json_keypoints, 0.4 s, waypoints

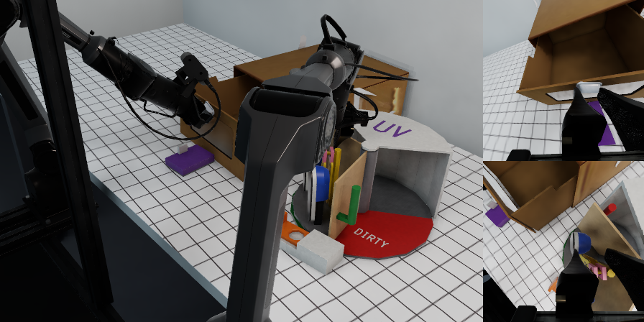R 411 -10 152, 26 34 -90, 77 -64 -1, 47. L 327 275 122, 77 17 -62, -4 -95 -31, 32. Camera -207 -587 626, 51 68 -53, 80 -60 0
{"right": {"points": [379.6, -50.8, 260.0, 385.6, 11.3, 152.3, 437.2, -31.2, 151.3]}, "left": {"points": [235.4, 254.0, 196.5, 326.6, 250.2, 114.4, 328.4, 299.5, 130.5]}}

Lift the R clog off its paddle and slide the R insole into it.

{"right": {"points": [376.2, -46.1, 258.1, 381.7, 15.8, 150.0, 435.0, -26.1, 150.0]}, "left": {"points": [236.2, 254.2, 198.2, 328.1, 265.9, 121.3, 328.8, 284.8, 127.6]}}
